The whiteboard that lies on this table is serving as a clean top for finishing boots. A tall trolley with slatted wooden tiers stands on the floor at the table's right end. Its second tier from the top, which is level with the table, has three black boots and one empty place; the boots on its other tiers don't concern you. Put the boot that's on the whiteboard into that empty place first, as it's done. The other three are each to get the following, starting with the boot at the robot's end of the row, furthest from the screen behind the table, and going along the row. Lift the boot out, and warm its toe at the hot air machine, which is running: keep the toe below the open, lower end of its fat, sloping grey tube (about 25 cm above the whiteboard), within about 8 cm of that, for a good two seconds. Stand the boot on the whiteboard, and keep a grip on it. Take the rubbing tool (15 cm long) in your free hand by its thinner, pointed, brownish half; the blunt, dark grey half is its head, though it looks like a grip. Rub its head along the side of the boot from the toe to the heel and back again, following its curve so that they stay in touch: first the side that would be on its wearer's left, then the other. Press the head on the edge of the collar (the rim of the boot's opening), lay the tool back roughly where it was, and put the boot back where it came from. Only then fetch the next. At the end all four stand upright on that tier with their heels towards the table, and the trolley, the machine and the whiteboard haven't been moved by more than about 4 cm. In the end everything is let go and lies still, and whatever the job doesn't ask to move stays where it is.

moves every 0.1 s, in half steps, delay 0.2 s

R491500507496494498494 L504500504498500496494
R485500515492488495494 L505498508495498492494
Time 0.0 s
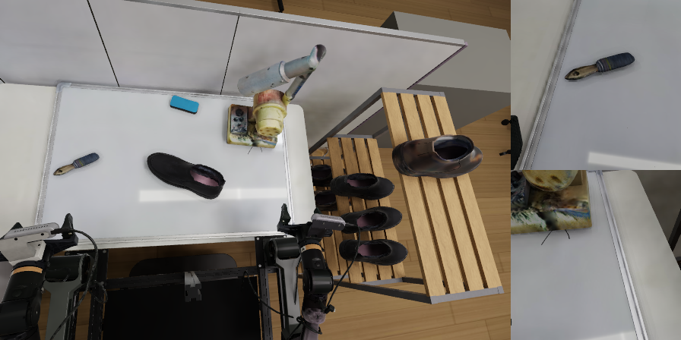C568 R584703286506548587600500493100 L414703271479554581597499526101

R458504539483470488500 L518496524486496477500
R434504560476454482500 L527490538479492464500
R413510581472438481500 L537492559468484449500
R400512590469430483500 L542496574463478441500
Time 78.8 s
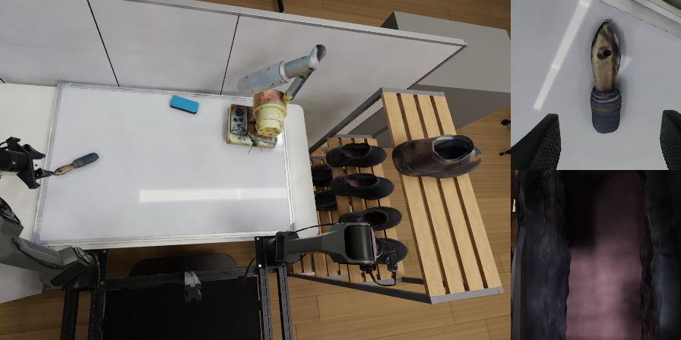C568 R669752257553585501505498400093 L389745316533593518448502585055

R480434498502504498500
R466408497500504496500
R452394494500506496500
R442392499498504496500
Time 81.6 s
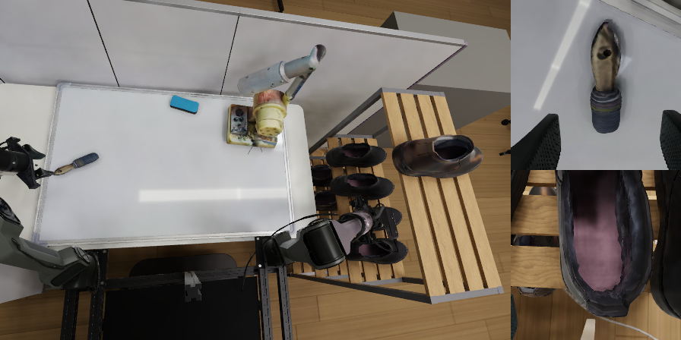C568 R656731282554584507515498401093 L389745316533593518448502585055

R502496500
R502496500
hold
hold
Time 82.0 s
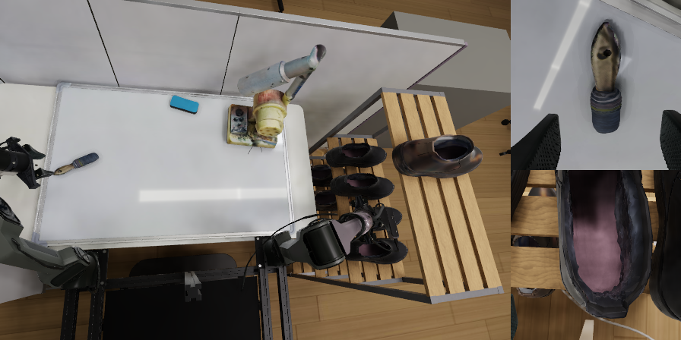C568 R656731282555583506516497401093 L389745316533593518448502585055

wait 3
R504504500
R508510501
R522526504500500502500
R534544507
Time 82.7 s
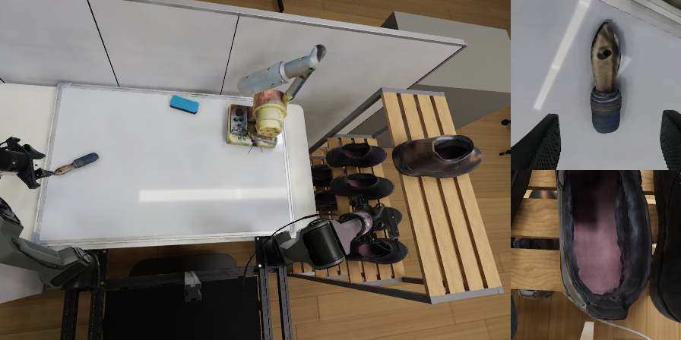C568 R656731283555583507516497401093 L389745316533593518448502585055

R548564506499500506500
R554572505
R554572501
R550568500
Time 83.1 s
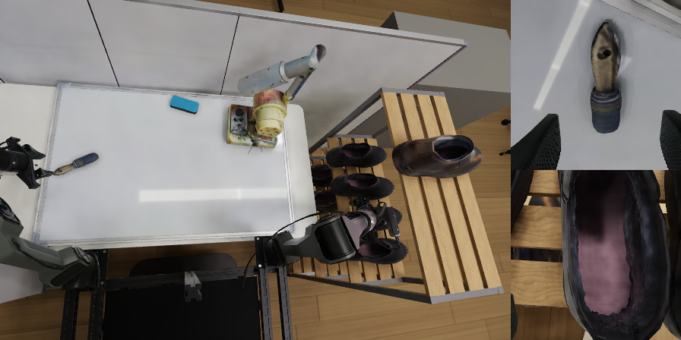C568 R662737285555583508517498402093 L389745316533593518448502585055

R540556500
R532546499
R520532496
R513524493
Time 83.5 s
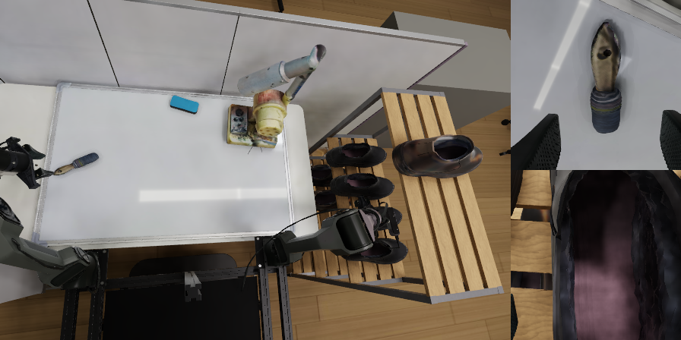C568 R669746286554584508518498402093 L389745316533593518448502585055

R507518491
R503514490
R501512490
R499512492
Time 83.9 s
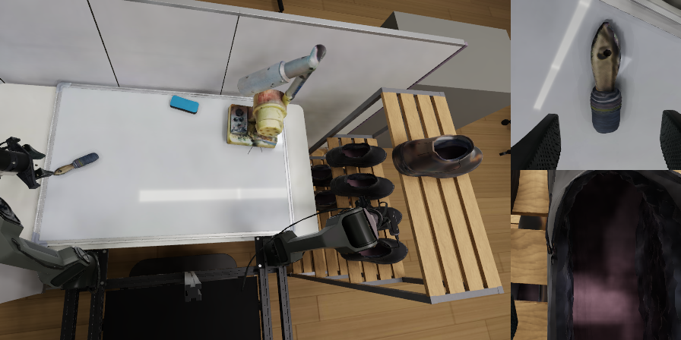C568 R672749287555583508518498402093 L389745316533593518448502585055

R499512492
R499510492
R499508492
R499506494
R498504498
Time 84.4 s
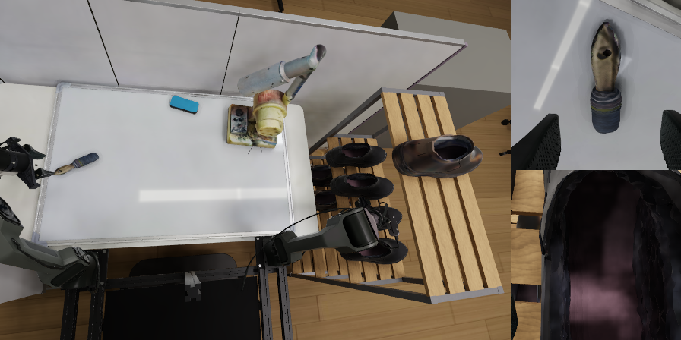C568 R672750286554584507517498402093 L389745316533593518448502585055

hold
hold
hold
R500502500500500500460
R500500500500500500460
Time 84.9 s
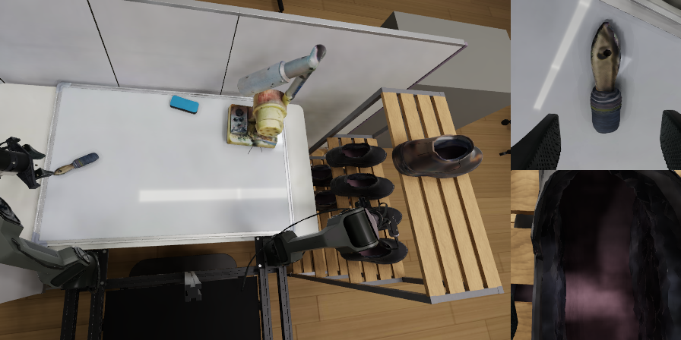C568 R672750285554584507517498401093 L389745316533593518448502585055

R500500500500500500460
R498500502500500500460
R498500502500500500460
R498500502500500500460
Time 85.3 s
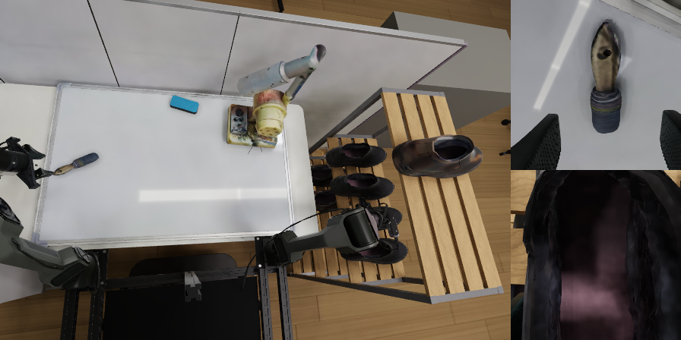C568 R672750285554584507516498401075 L389745316533593518448502585055

hold
hold
hold
hold
